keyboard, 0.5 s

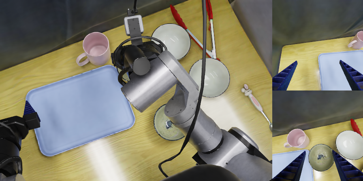R -11 834 342, -19 76 63, 97 6 22, 67. L -325 791 158, -22 60 77, 96 2 27, 103. Camera 1014, 0 97 25, 100 0 0

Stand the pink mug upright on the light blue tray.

R> a34 f18 w4 k5 e7 l1 x10
